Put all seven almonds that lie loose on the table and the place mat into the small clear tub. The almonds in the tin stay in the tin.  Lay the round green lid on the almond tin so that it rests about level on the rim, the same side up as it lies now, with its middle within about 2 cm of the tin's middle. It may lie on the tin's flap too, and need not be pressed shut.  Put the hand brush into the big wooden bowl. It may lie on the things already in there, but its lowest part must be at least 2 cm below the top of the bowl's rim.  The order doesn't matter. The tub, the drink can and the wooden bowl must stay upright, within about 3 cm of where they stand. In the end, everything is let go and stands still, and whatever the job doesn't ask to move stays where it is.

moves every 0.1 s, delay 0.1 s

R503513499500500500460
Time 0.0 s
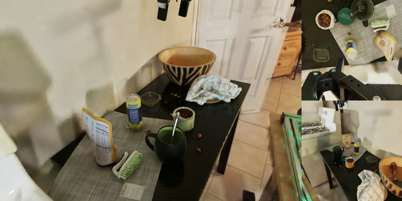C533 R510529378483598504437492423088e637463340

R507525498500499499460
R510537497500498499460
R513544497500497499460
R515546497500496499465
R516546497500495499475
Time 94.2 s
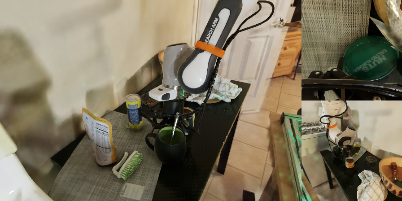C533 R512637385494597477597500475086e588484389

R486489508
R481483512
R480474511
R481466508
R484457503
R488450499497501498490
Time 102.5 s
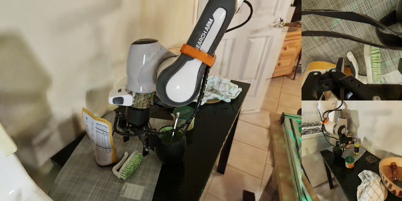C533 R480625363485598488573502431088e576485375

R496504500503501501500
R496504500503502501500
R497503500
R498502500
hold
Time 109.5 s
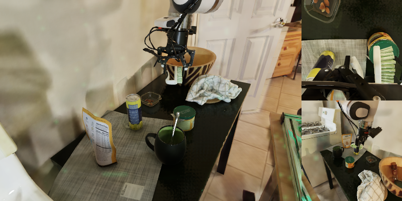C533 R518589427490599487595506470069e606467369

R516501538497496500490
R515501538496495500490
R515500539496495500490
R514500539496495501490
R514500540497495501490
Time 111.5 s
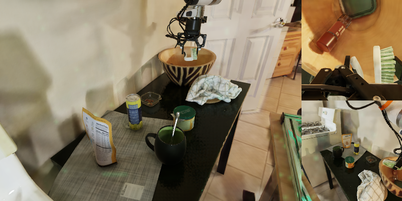C533 R546593492492599487595504470069e606486403

R507522532497495503490
R504533523496495503490
R502539516496495503490
R501543512497496502490
R499543512498496503490
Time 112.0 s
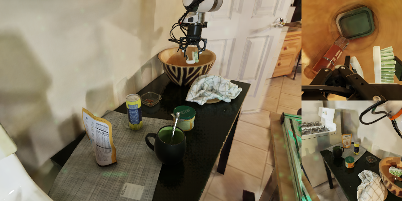C533 R550603502493599485596503471069e605496411

R498540512498496503490
R498534511499496503490
R498528511499496504490
R497517508499496504490
R497513507499496504490
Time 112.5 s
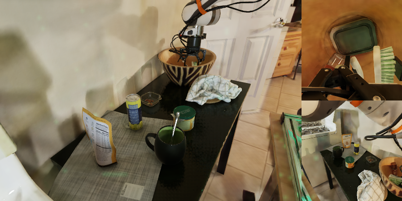C533 R551618506493598484596502471069e604505417

R497510506499496503490
R497509505499496503490
R497509504499496503490
R498509503499496503490
R498509503500496503490
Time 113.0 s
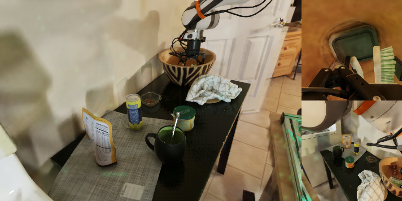C533 R552623507493598484596502471069e604509419

R498509503500496503490
R497508503499496503490
R497505502499496503490
R497502502499496503490
R497500501499496503490
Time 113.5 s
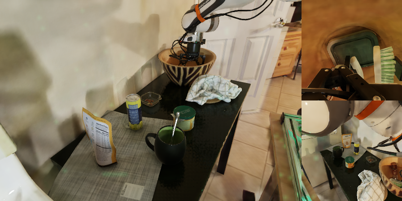C533 R552626508493598484596502471069e604511420

R497499500499496503490
R497499500499496503490
R497499499499496503490
R497499499499497503490
R497499498499498503490
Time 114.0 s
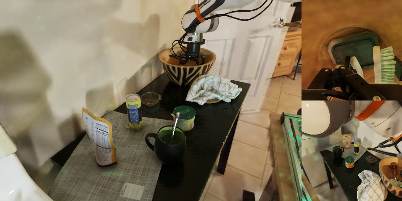C533 R552626509493599485596503473069e604512420

R497499498499499503490
R497499498
R498499498
R499499498
hold
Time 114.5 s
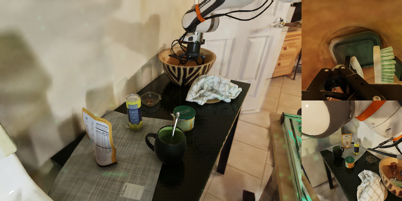C533 R551626509491598484597505475069e604512420

hold
hold
hold
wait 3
R501500499500500499520
R501500499500500499520
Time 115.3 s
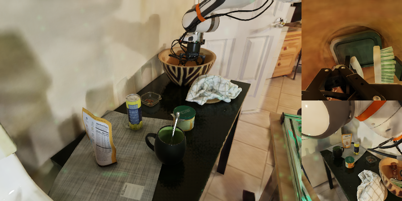C533 R551626509490598484597506474069e604512420

R501499499500501499520
R501499500500501499513
R501489500500501499505
R500479500
R500458500
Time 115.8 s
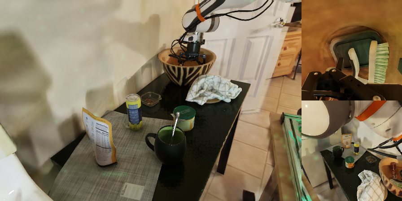C533 R551626509490598484597506474088e604511420

R501440498
R501424497
R501416496
R502415496
R502417497
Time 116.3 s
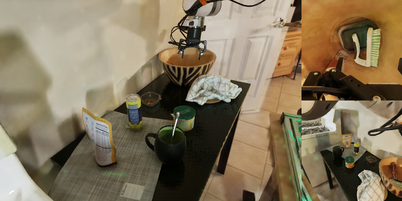C533 R551604509490598485597506476088e605503416

R502443498
R501469498
R500490499498502500500
R500501499498503500500
R500502500498503500500
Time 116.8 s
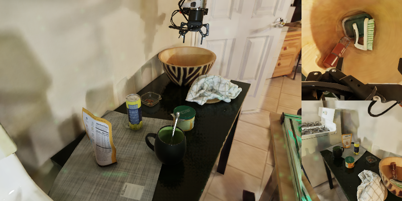C533 R551586509491598485597506476088e607496412

R500501500498503500500
hold
R498499502
R498499503
R498499503
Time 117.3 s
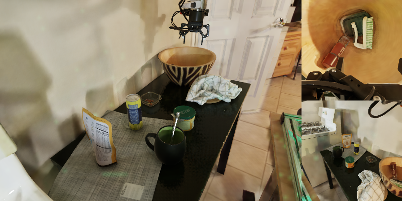C533 R552587508491598483596505474088e607497412

R499499502
hold
hold
hold
hold
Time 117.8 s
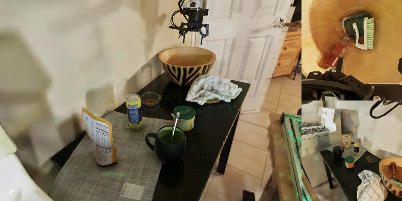C533 R551587509490598483596505473088e607498413

hold
hold
hold
hold
hold
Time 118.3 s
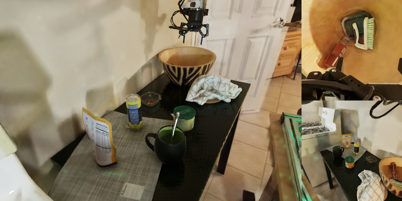C533 R551587509490598483596505473088e607498413

hold
hold
hold
hold
hold
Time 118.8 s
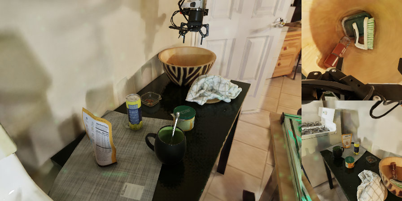C533 R551587509490598483596505473088e607498413

done
